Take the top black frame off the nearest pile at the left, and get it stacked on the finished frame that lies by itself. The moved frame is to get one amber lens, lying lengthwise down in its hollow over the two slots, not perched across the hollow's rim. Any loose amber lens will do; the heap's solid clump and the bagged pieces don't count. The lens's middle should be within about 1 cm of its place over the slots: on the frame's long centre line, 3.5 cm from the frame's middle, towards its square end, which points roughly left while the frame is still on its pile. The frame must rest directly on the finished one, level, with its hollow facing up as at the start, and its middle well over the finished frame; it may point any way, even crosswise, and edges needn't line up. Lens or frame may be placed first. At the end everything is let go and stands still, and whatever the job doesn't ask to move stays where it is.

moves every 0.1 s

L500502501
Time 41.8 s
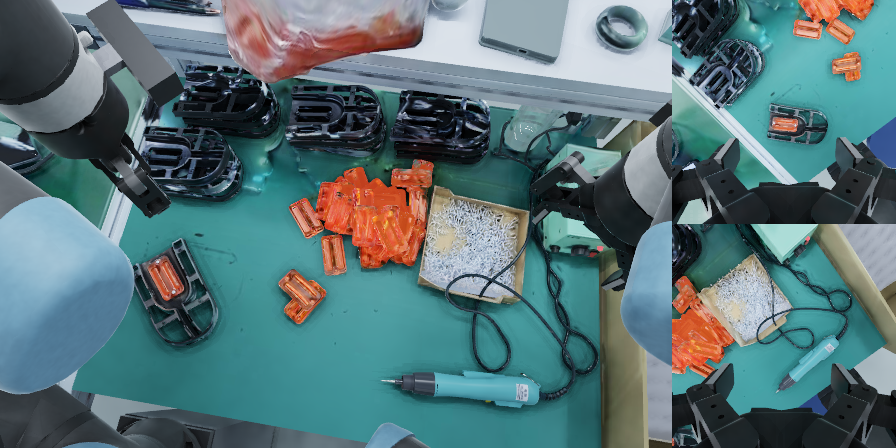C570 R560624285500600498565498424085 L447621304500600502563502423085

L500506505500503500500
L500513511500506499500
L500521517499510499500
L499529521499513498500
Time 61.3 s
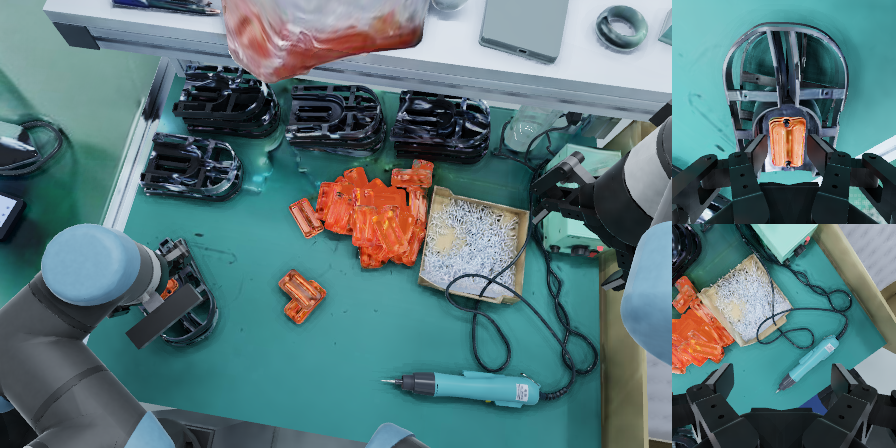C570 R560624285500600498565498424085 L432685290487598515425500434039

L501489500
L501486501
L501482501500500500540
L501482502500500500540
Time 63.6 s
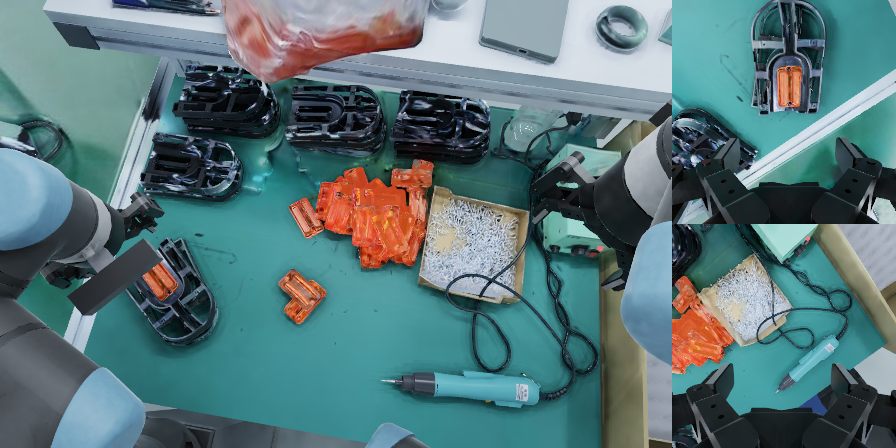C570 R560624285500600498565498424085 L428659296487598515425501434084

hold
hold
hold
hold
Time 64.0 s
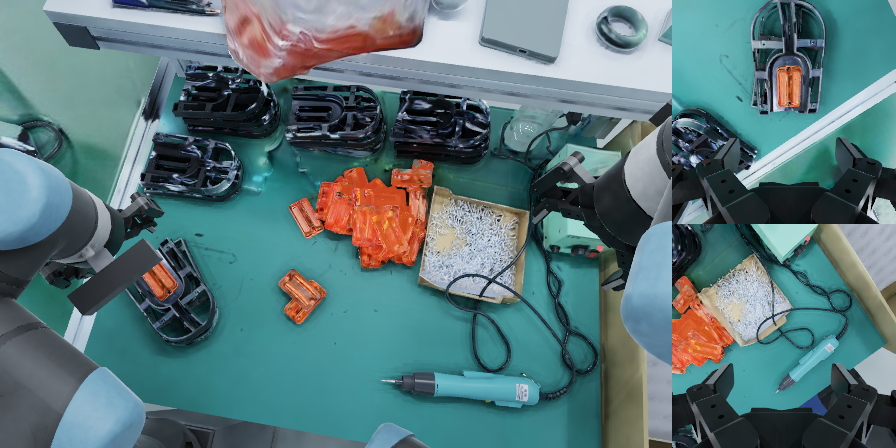C570 R560624285500600498565498424085 L428659296487598515425500434084

hold
hold
hold
hold
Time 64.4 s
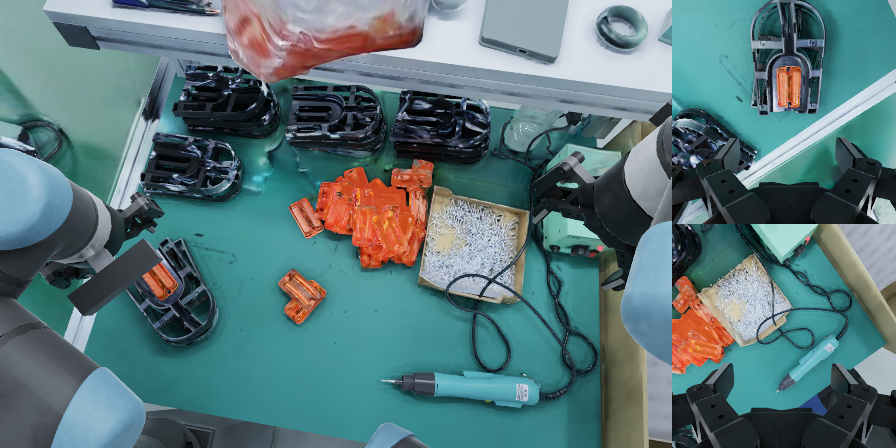C570 R560624285500600498565498424085 L428659295487598515425500434084

hold
hold
hold
hold
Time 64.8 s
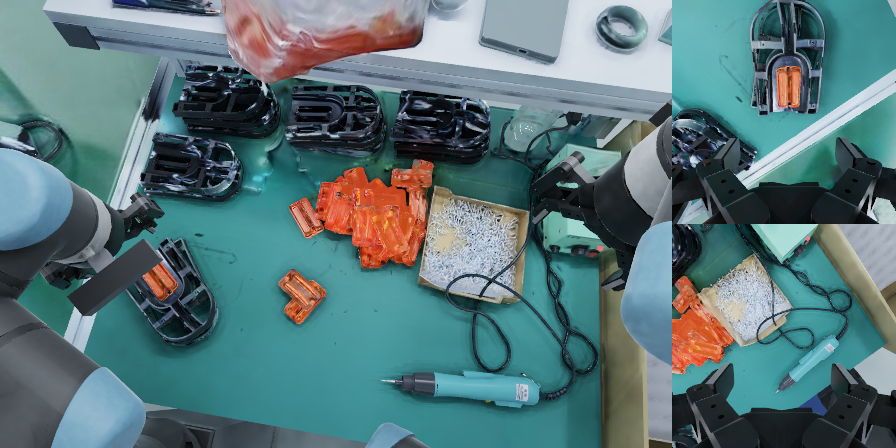C570 R560624285500600498565498424085 L428659295487598515425500434084

done
